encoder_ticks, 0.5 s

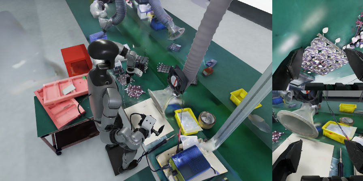R joints 15 -17 -71 -39 24 48 80, 171 -279 162, 89 39 -25, 39 -92 -3, 80. L joints -97 66 -103 0 -98 72 3, 232 209 12, -8 7 -99, -64 -77 0, 79. Camera -109 -632 892, 28 60 -74, 90 -43 0
2219,1857,1237,1602,2325,2594,2954,80,946,2804,876,2049,933,2872,2078,79

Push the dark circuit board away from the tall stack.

2219,1857,1237,1602,2325,2594,2954,80,961,2838,878,1990,864,2861,2148,80
